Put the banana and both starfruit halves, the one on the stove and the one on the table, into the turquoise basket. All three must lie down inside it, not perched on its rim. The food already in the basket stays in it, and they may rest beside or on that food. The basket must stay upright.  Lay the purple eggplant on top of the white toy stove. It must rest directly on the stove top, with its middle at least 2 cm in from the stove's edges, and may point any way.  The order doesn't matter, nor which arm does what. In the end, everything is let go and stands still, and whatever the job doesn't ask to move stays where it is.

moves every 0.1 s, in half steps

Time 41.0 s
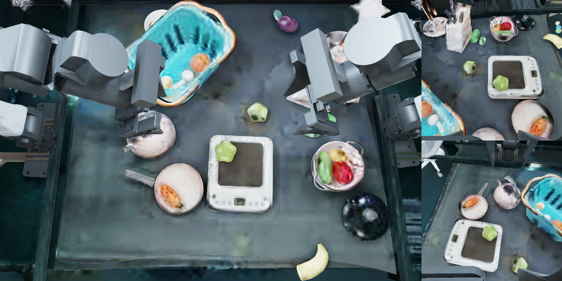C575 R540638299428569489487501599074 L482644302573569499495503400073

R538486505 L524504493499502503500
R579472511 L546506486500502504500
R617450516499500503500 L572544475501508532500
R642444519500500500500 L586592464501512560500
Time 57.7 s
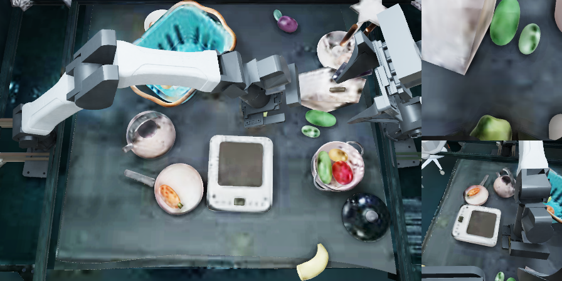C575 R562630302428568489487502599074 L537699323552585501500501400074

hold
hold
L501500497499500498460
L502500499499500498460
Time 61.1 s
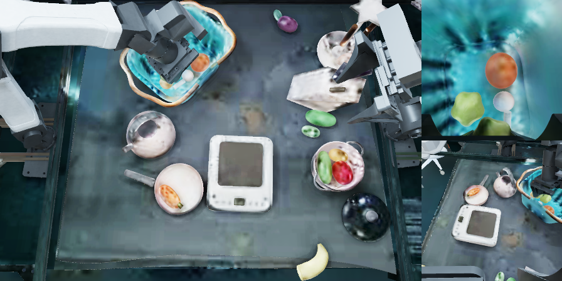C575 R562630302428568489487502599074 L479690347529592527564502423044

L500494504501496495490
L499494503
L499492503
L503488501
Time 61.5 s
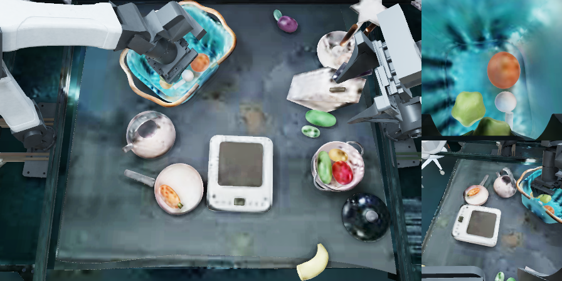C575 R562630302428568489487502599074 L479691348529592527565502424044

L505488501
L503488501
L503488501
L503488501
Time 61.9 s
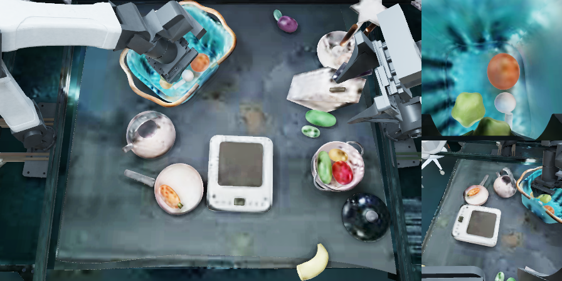C575 R562630302428568489487502599074 L479690348530592527566501425044

L502490499
L500496500
hold
hold
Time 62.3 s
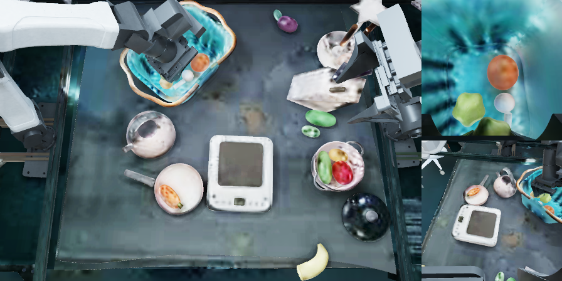C575 R562630302428568489487502599074 L479689348531591528566501425044

hold
L500500500498500501520
L500500500498500501520
L500500500498500501519
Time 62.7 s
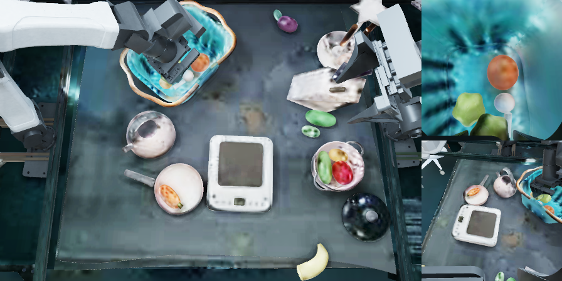C575 R562630302428568489487502599074 L479689348531591528566501425062

hold
hold
hold
hold
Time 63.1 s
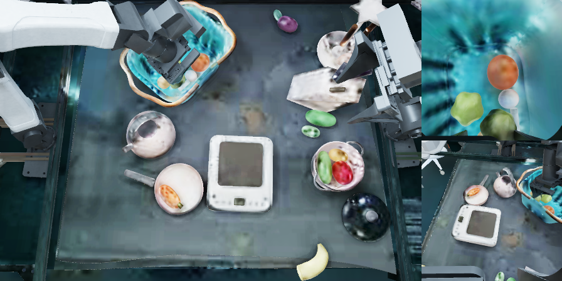C575 R562630302428568489487502599074 L479689348531591528566501425062

hold
R507498519500496504494 L503474501499500503500
R515496536501494509494 L504448502499500505500
R505526574503502498500 L490400495500500500500
R492554594503508486500 L469370484501500497500
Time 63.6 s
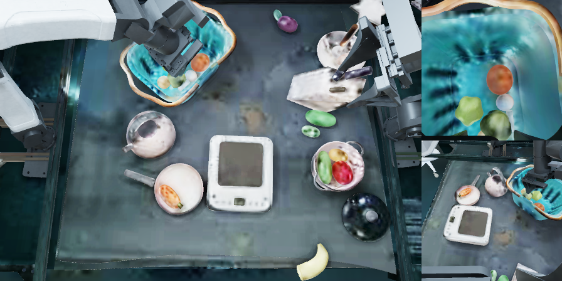C575 R563631311427568495494501600068 L482680349532590529566500425062

R482572614503516475500 L425368461
R483576623503520470500 L399370449
R482558628503524475500 L373404434496500509500
R483544634506528480500 L357438426492500517500
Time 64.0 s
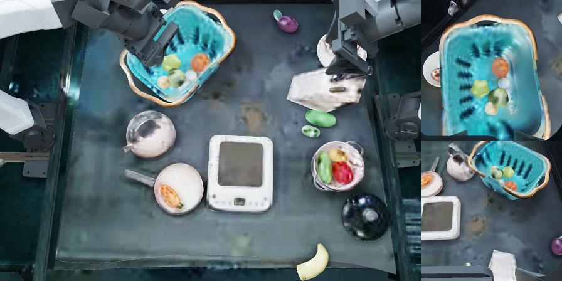C575 R562643333440580508513500599068 L470658343538587531566499425062

R483540634507530481500 L349472421492500517500
R481538642509534480500 L341498416490500518500
R478542649514536480500 L347528417492500517500
R480546657515540479500 L360542423493502516500
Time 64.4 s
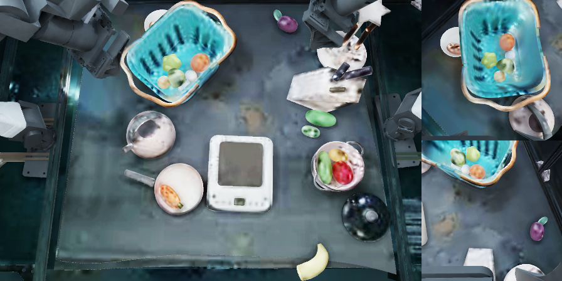C575 R561652350452587515529499596068 L451652334537587531566498425062

R485554656516540481500 L391548440494502513500
R488556654517540482500 L418546454494502513500
R497572630515536486500 L461542474493502516500
R503584608513532490500 L487540487493502519500
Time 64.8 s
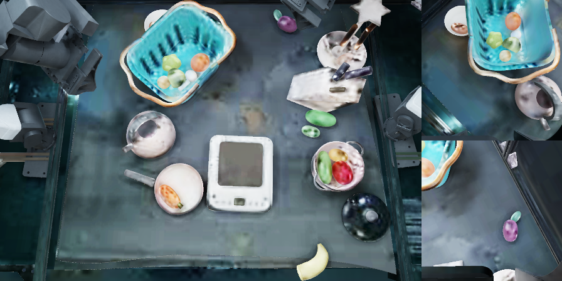C575 R561664371468592525546492588068 L437656327537588531566498425062

R505582581511526495500 L496534493493502516500
R508584563509520499500 L495530496495502515500
R511576545506514499500 L494524494497502511500
R511568538505510497500 L494520494496502509500
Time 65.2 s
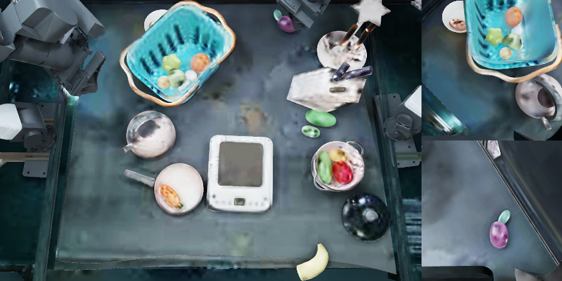C575 R563677379473592529555489583068 L438658327534589529566499425062

R506544529506508499500 L494520494496502509500
R501528525504506500500 L494520494496500509500
R500516519504504500500 L495518496498500508500
R500512516 L496512498499500505500
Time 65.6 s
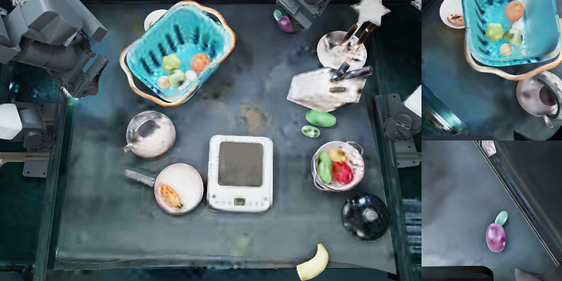C575 R564680381473591531556489582068 L438660327532591528566500425062

R501514513 L497506499
R503514512
R503514510
R506510506
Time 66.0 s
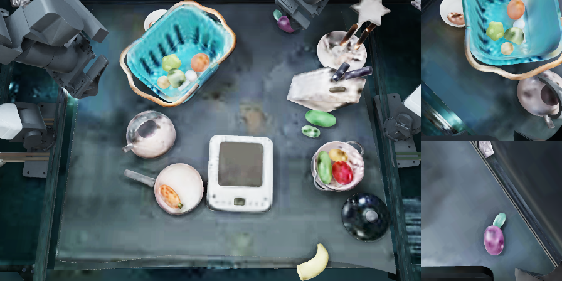C575 R563681383473591532557488582068 L437660327531591528566501425062

R504506502
hold
hold
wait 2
R493516511501496502500
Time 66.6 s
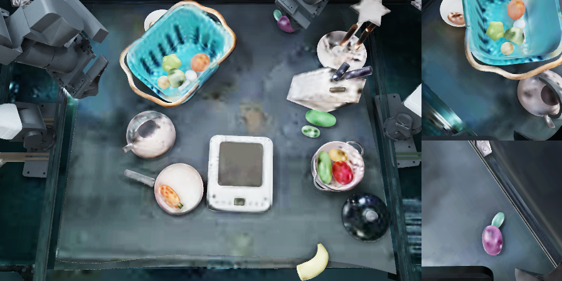C575 R564682383474591533557487581068 L437660327531591528566501425062

R484532524504492502500
R476558533504490502500
R470574539502488503500
R470570535502490503500
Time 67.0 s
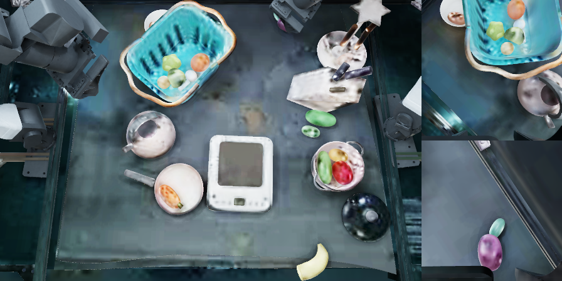C575 R562692387476592532556486582068 L437660327531591528566501425062

R470558528502492503500
R474536518503492505500
R475524513501492506500
R481510507501492506500
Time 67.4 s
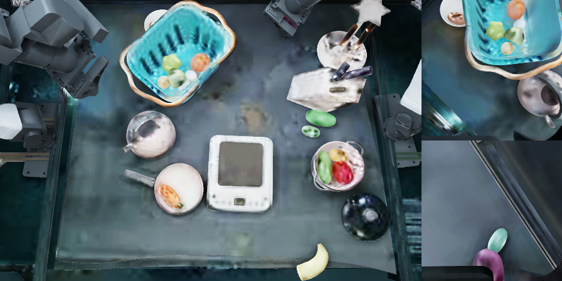C575 R560700390476592532556486582068 L437660327531591528566501425062

R483504503500492504500
R487498501500492504500
R488498500499492503500
R487498498499492503500
R488498500500492504500
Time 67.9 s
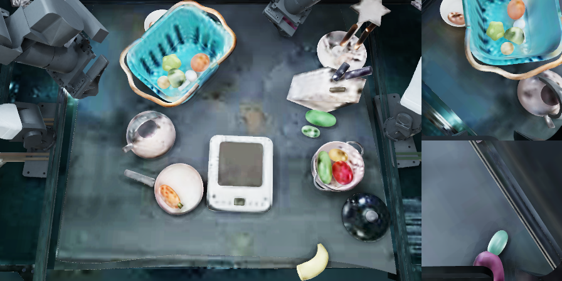C575 R560700391475591532555486582068 L437660327531591528566501425062

R488498500499494503500
R488498500499494503500
R492498498
R493498497
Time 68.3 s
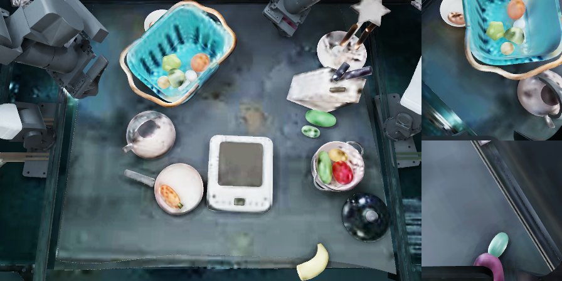C575 R559700391474591532553485583068 L437660327531591528566501425062

R495498499
R495498499
R495498499
R496498498
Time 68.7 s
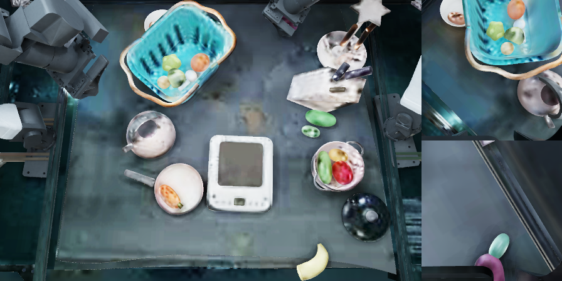C575 R559700391474591531552486584068 L437660327531591528566501425062

hold
hold
hold
hold
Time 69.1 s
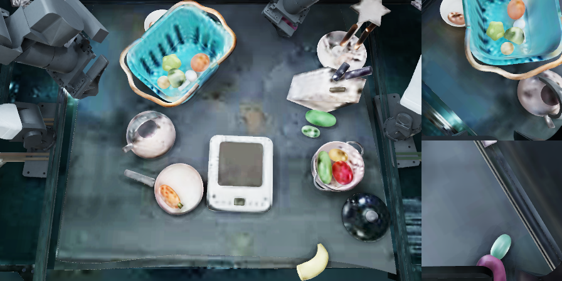C575 R559700391473591531552487584068 L437660327531591528566501425062

hold
R501498502500504500460
R501498502502502499460
R503498501502502499460
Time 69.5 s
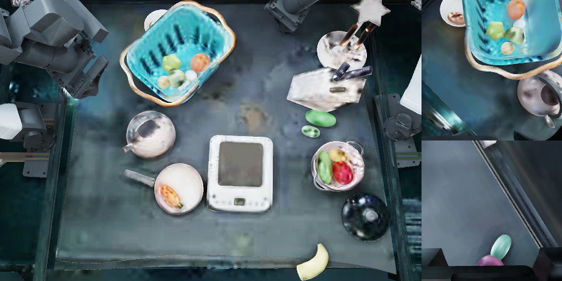C575 R558700391473591531553488584036 L437660327531591528566501425062

R504498502502502499464
R504498502502502499465
R504498502502500499465
R499450494504502502490
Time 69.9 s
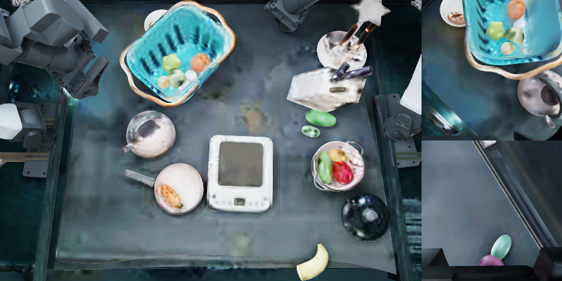C575 R558700390473591531553488584036 L437660327531591528566501425062

R495402489507504503490
R488368458506504506490
R478342429509506506490
R469354390509506506490
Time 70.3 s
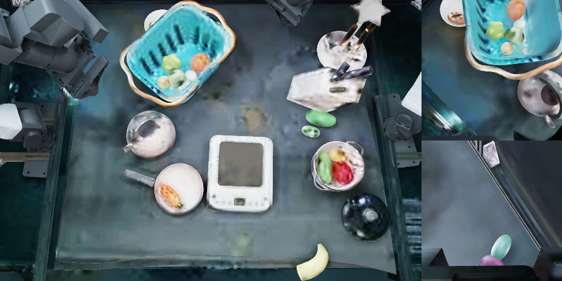C575 R554685385470590532554488583036 L437660327531591528566501425062

R467386365504506502490
R473424351499508498490
R479444349497512495490
R480450351498514497490
